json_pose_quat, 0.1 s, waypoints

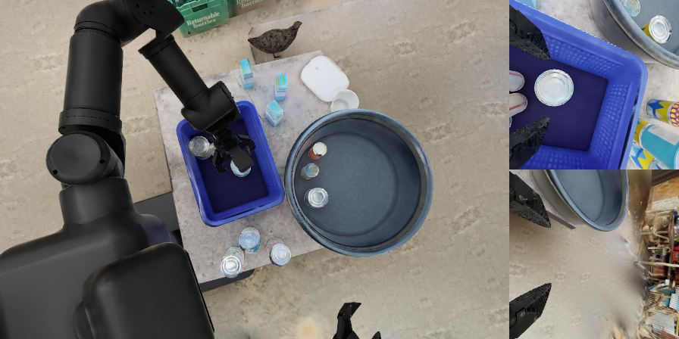R 482 -348 205, 78 19 -59, 25 -97 1, 95. L 236 235 99, 10 -32 -94, -95 -31 1, 95. Camera 239 81 1113, 4 11 -99, 95 -30 1
{"right": {"position": [0.482, -0.348, 0.205], "rotation": [0.051, -0.886, -0.114, -0.447], "gripper": 0.095}, "left": {"position": [0.236, 0.235, 0.099], "rotation": [0.103, 0.797, -0.578, 0.138], "gripper": 0.095}}

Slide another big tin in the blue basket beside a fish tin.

{"left": {"position": [0.237, 0.231, 0.095], "rotation": [0.098, 0.804, -0.569, 0.142]}}
